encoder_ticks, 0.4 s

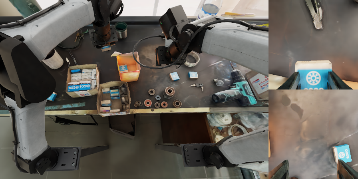R joints 27 100 78 -46 11 22, 376 -153 131, 41 0 -91, 4 -100 2, 62. L joints -27 132 124 -67 -17 -44, 474 119 125, 35 15 -92, 32 -95 -3, 35. Camera 52 -2 548, 41 -3 -91, -2 -100 2
2358,3191,2936,1527,2169,2302,62,1735,3555,3462,1284,1851,1550,35

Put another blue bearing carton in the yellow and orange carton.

2263,3102,2807,1591,2132,2227,62,1656,3544,3501,1262,1847,1547,31
